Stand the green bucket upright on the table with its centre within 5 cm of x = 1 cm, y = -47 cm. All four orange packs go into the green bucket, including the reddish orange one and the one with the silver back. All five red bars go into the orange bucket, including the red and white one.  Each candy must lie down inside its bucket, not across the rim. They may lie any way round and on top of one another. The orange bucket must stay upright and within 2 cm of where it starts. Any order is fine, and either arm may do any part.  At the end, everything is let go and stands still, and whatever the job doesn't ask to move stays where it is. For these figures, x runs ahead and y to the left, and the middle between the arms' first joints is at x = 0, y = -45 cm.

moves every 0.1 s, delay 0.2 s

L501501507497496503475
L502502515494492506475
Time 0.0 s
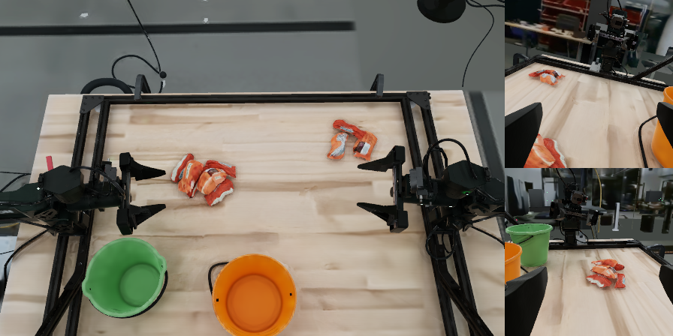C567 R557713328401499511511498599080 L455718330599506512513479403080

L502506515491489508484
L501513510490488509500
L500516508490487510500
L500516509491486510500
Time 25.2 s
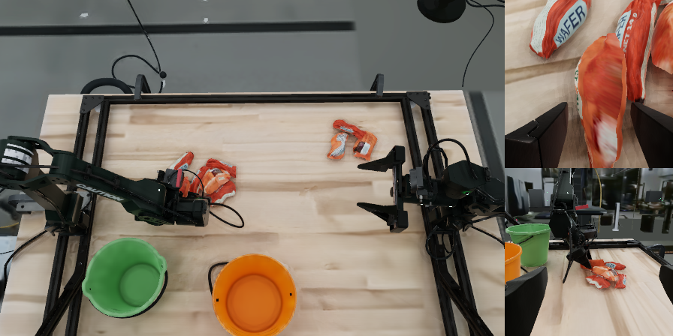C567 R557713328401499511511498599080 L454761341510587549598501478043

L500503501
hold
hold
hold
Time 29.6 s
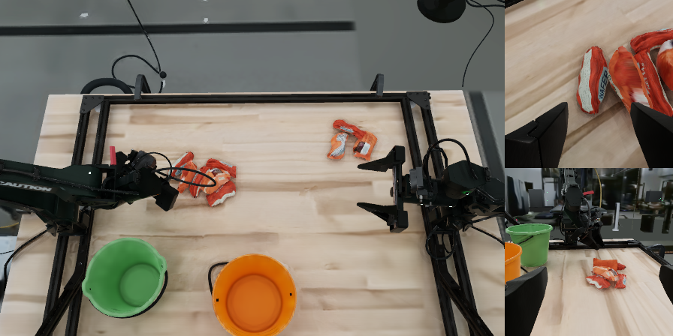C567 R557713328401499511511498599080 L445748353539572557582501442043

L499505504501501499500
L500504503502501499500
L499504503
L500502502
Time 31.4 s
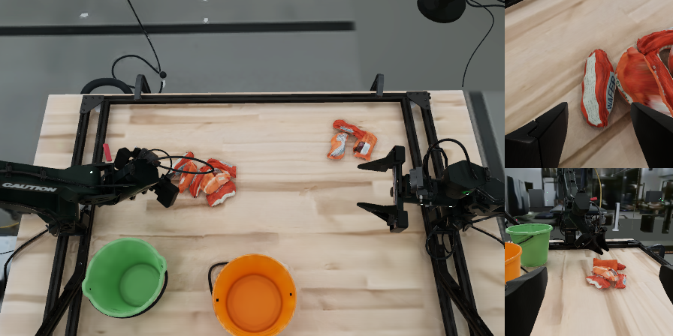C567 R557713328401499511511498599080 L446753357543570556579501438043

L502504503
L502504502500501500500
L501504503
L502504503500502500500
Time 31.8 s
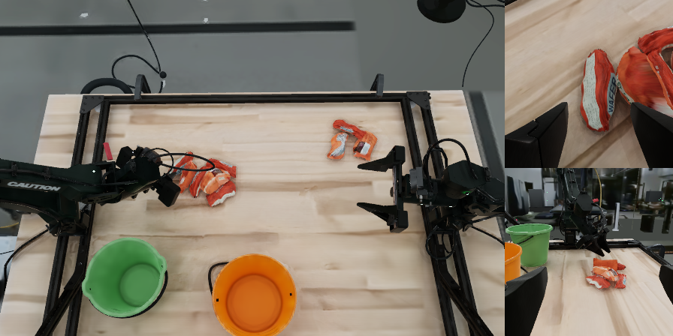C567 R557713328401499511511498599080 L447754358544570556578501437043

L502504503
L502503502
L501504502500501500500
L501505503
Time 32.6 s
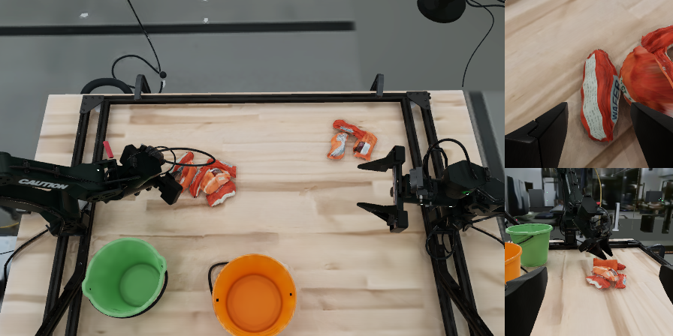C567 R557713328401499511511498599080 L448757360546571554575501434043

L501505502
L501505501500502500500
L501504501
L500505501
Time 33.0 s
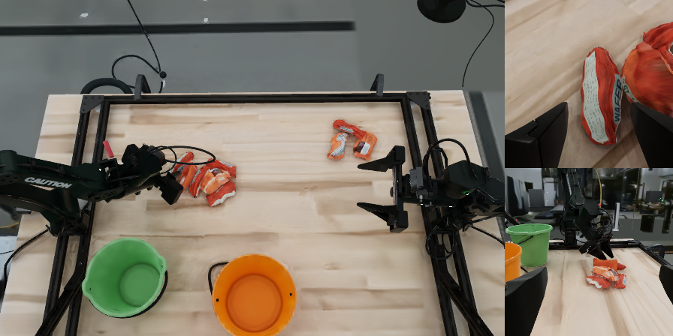C567 R557713328401499511511498599080 L448759361547570553575500433043

L500505501
L500505502
L500505501
L501505500
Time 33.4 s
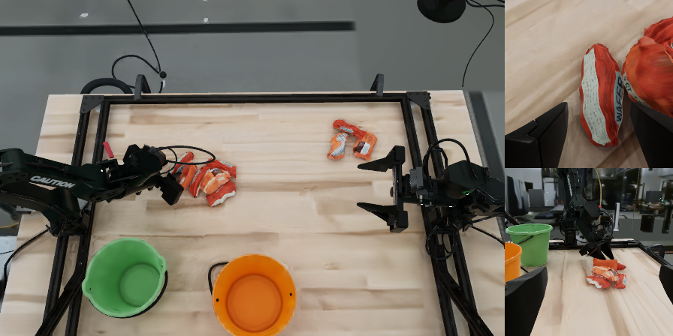C567 R557713328401499511511498599080 L449761361548570553574500433043

L500505501
L500505501
L500505500
L499505500
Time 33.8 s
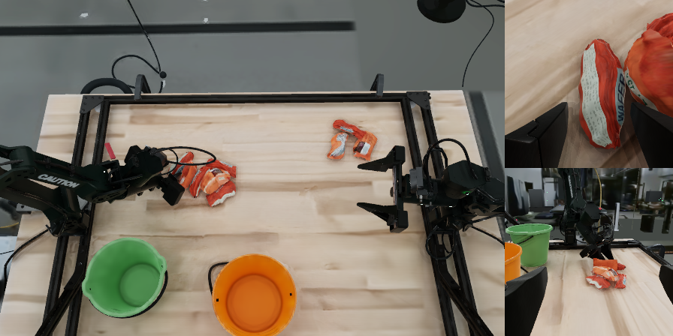C567 R557713328401499511511498599080 L449763362548570553574500433043

L500505500
L499505500
L500505501
L500500500
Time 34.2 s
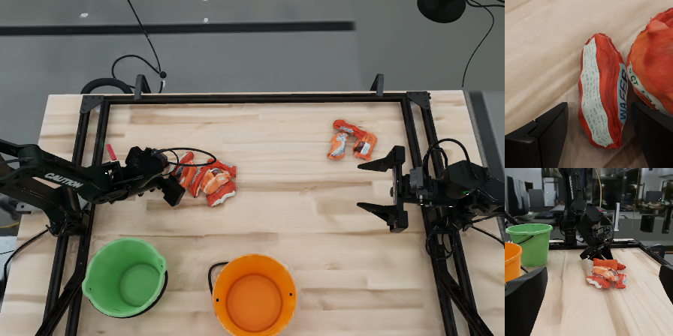C567 R557713328401499511511498599080 L449764362548570553574500433043

L500500500
hold
L499501500
hold
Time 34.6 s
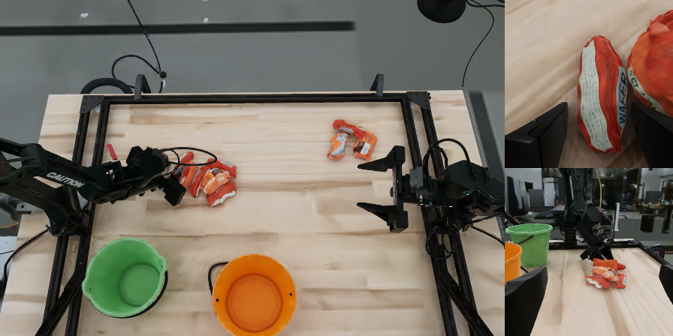C567 R557713328401499511511498599080 L450764362548570553574500433043

hold
L499500500500500499460
L499500500500500500460
L499501500500500500468
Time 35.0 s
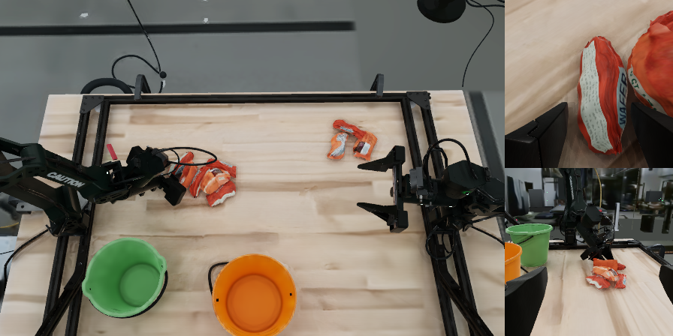C567 R557713328401499511511498599080 L450764362548570553574500433034

L500500500500500500468
L500500499500500500468
hold
hold
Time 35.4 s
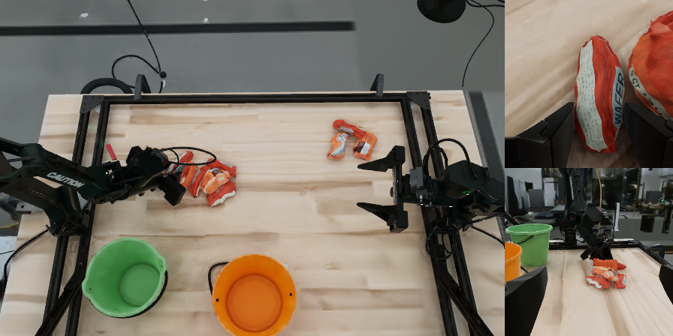C567 R557713328401499511511498599080 L449764362548570553574500433033

hold
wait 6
L504480493499501502490
L509458487498503504490
L509449483496504506490
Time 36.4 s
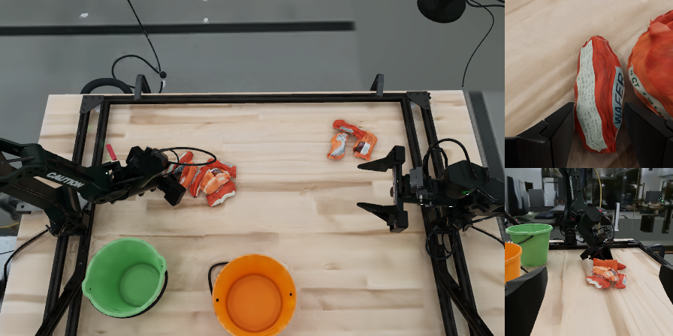C567 R557713328401499511511498599080 L451761361550569553573499432033

L510447484495504506490
L512445484495504505490
L511446483495504506490
L512448481495504506490
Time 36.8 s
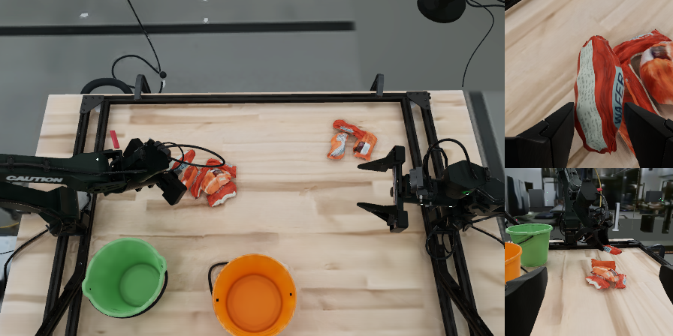C567 R557713328401499511511498599080 L454741354544578545569503428033

L514448479495504506490
L517455472495505506490
L521460467495505506490
L514478479497502503490
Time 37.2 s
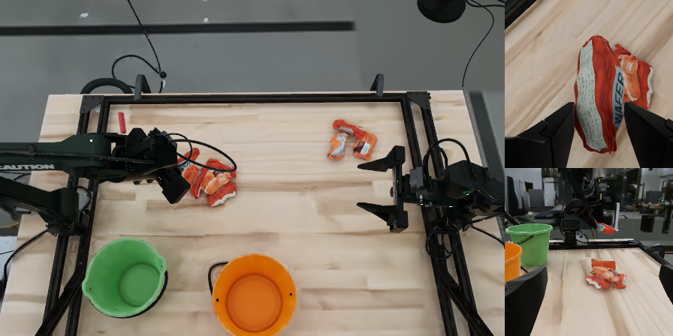C567 R557713328401499511511498599080 L459722345539585537564504423033

L505492494
hold
L501498500
L501498500
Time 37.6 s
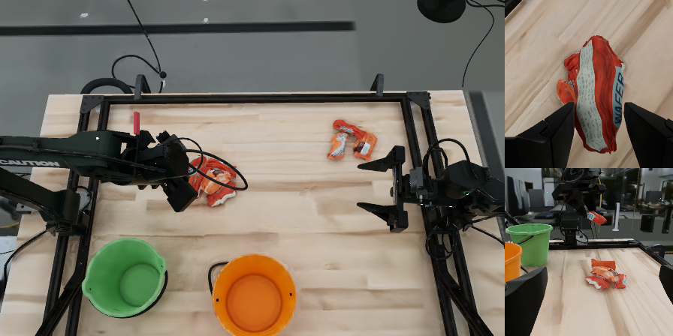C567 R557713328401499511511498599080 L463717340537587534563503422033

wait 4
L508500488499502502490
L516499475497503504490
L520499468496503504490
L520500468496503504490
L520500468496503505490
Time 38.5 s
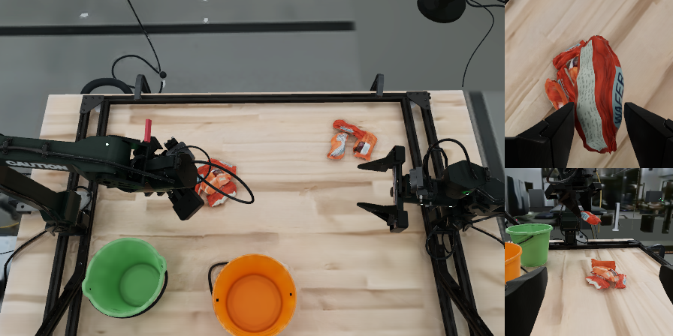C567 R557713328401499511511498599080 L468716332534589530560504420033

L520500468496503505490
L519499468497503504490
L519500467497503504490
L520499468496503505490
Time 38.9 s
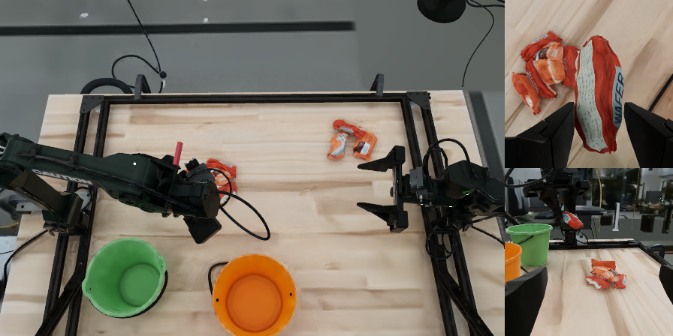C567 R557713328401499511511498599080 L476716319530592525557504418033

L520500468496503505490
L520499468496503504490
L519500468496503503490
L519500468495503501490
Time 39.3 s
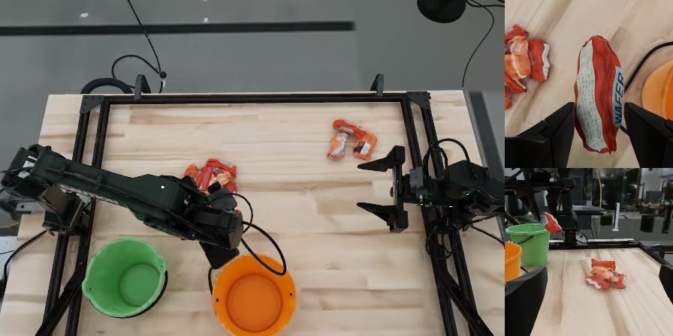C567 R557713328401499511511498599080 L484716306525595519553503415033

L520500467495504498490
L520499468495503497490
L520501468494503498490
L520504468494503499490
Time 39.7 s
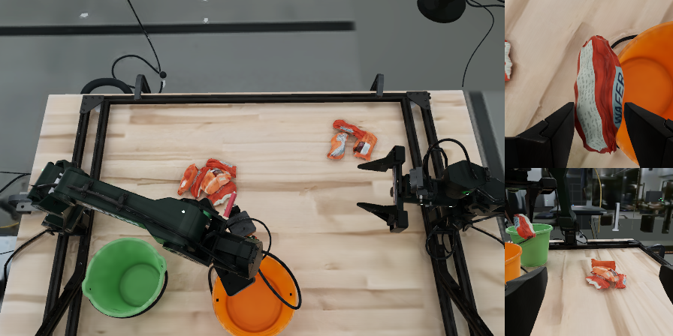C567 R557713328401499511511498599080 L492716294527596512549497413033

L520505469494504500490
L515516475496504502490
L510527481497504505490
L509532485497504506490
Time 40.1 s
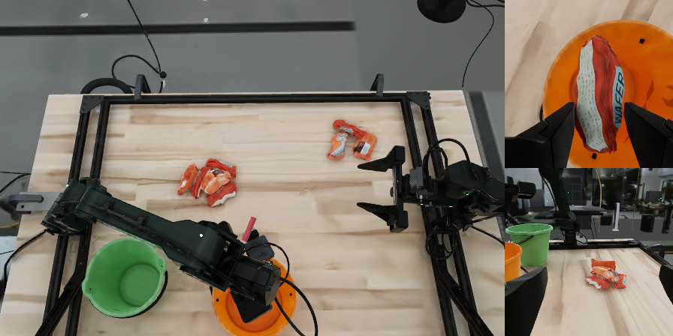C567 R557713328401499511511498599080 L499719282527596503545490411033

L506533490497504507490
L502533494498503507490
L500530497499503507490
L500524497499503506490
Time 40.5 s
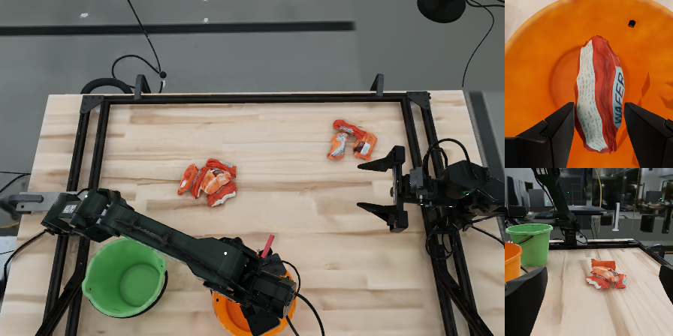C567 R557713328401499511511498599080 L502733278518598499542492409033

L500518499499502505490
L500515500500501505490
L500512499500501505490
L500510499500501504490
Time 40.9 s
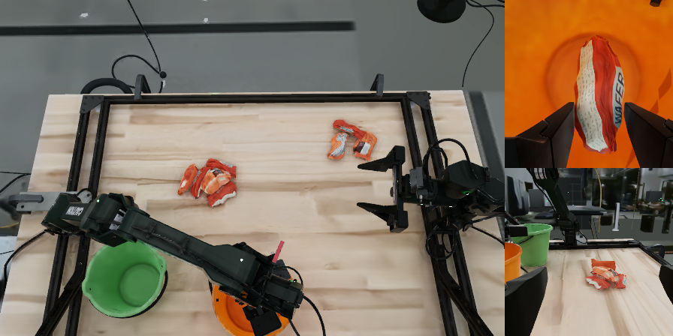C567 R557713328401499511511498599080 L502741277510599498540494409033

L499508500500501503490
L499507500500501503490
L500505500
L500505499500500502490
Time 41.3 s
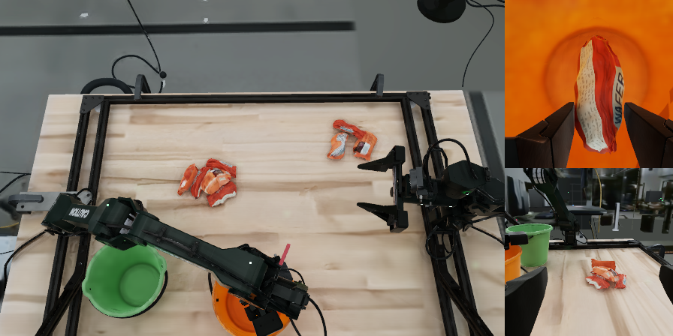C567 R557713328401499511511498599080 L501745277505600498539496408033

L499505499
L500505499500500502490
L500504500
hold
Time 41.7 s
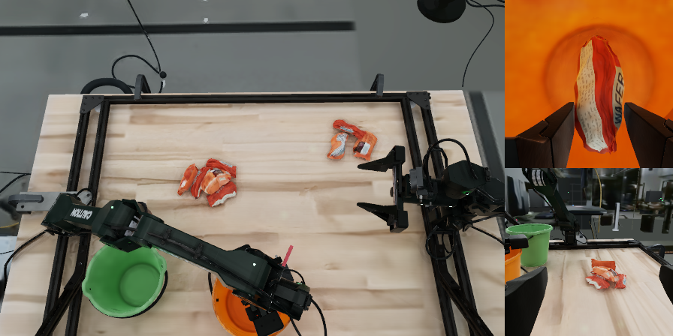C567 R557713328401499511511498599080 L501747277503600499539498408033

hold
hold
hold
hold
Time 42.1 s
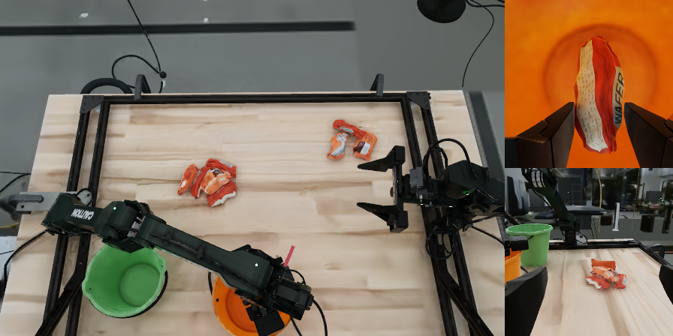C567 R557713328401499511511498599080 L501747278502600499539498408033

L500500500500500501514
L499500499500501501511
L500499500500500500509
hold
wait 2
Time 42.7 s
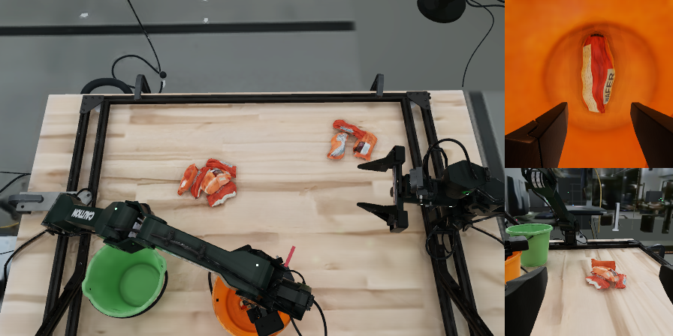C567 R557713328401499511511498599080 L501748277501600499539498408043

L499481501501497494500
L499463502501494489500
L494451511504490488500
L489451521507488491500
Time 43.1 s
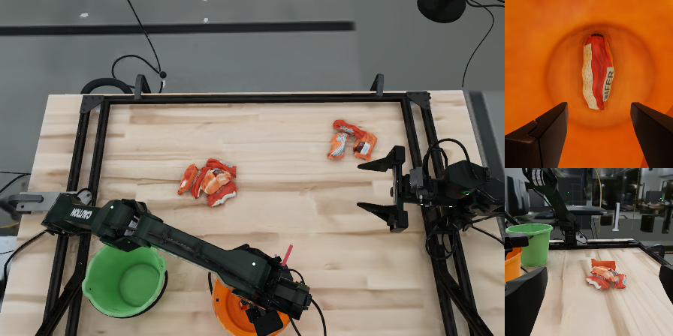C567 R557713328401499511511498599080 L501740278509600499542496409043

L484466528508488496500
L482480529507490498500
L481487530507491499500
L489492519504495499500
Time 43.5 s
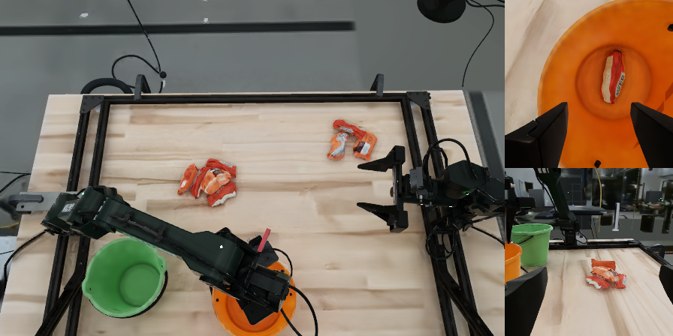C567 R557713328401499511511498599080 L495726287516598511554500416043

L488497519504495499500
L484501526505493498500
L480501532506492497500
L487500521504495498500
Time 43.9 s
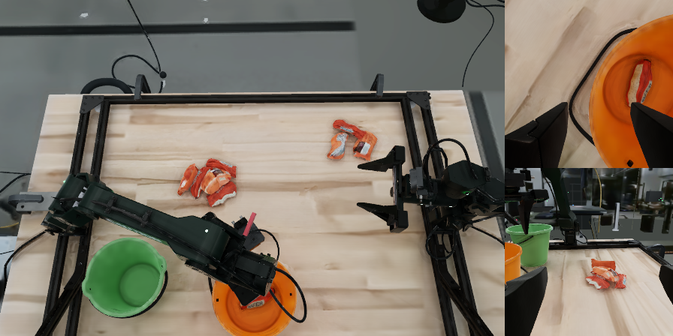C567 R557713328401499511511498599080 L489723296517597519561505421043

L487503520504495497500
L484506525505494495500
L481508532506492495500
L488504520504494497500
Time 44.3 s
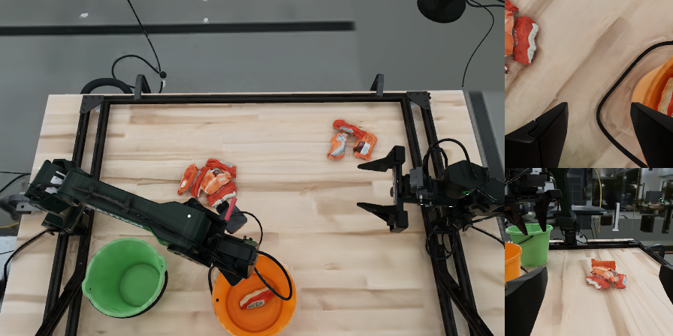C567 R557713328401499511511498599080 L483724306520594526568506427043

L488508519503494497500
L485512524504493495500
L482516529506492495500
L489509519504495496500
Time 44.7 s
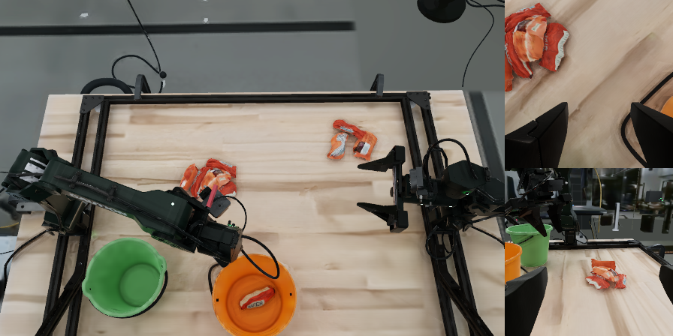C567 R557713328401499511511498599080 L477727316522592533575506434043

L489512517504495497500
L487517521504493496500
L484522527505492495500
L490514517504495496500
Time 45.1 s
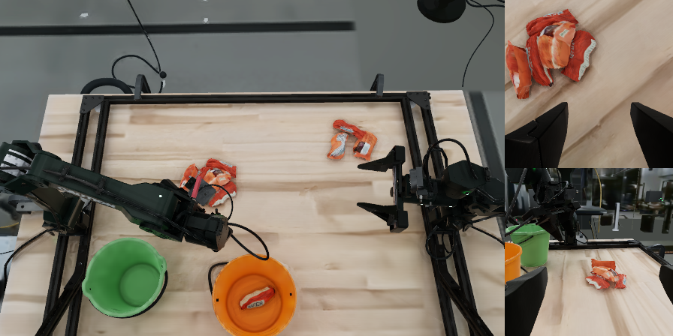C567 R557713328401499511511498599080 L472733324524588541580506441043

L490515516504495497500
L488519520505493496500
L485523524505492496500
L490514516504495496500
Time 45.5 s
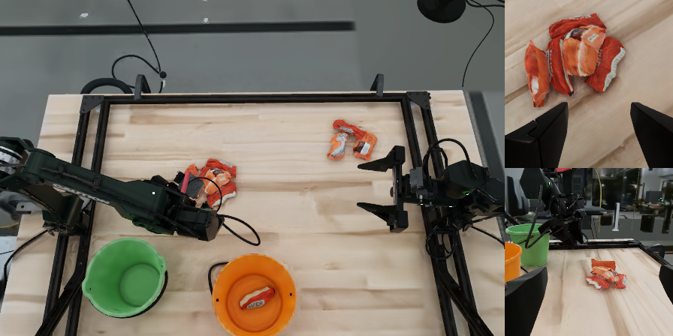C567 R557713328401499511511498599080 L467740332524584548586505448043

L492512513503496497500
L493511512502496498500
L492512512502497498500
L494509509502497498500
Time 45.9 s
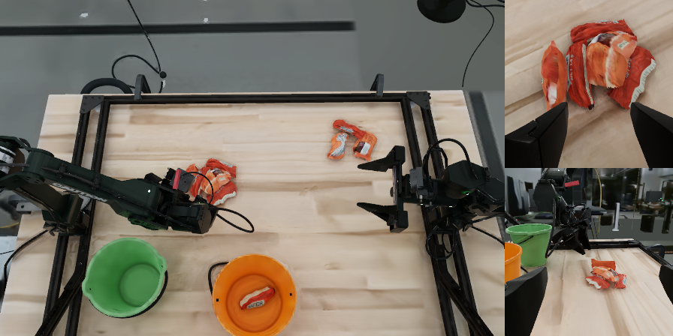C567 R557713328401499511511498599080 L463745338525581553589503454043

L495507507502498499500
L496505506
L497505505501499499500
L498504504
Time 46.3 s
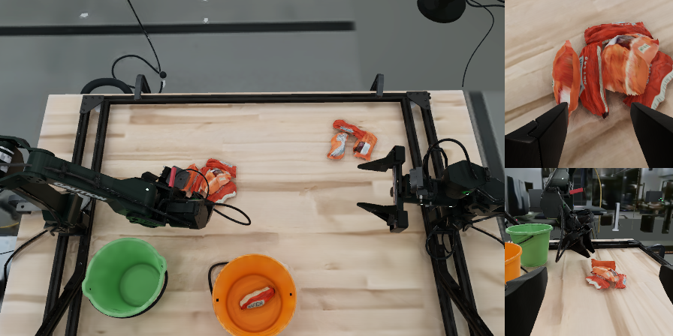C567 R557713328401499511511498599080 L461748342524579556590502457043

L498503504501499499500
L498503504
L498503504501499500500
L498503503
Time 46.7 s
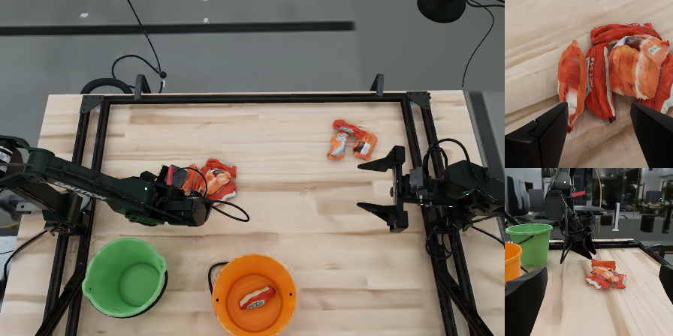C567 R557713328401499511511498599080 L460750343525578557591501458043

L498502502
L499501501
hold
hold
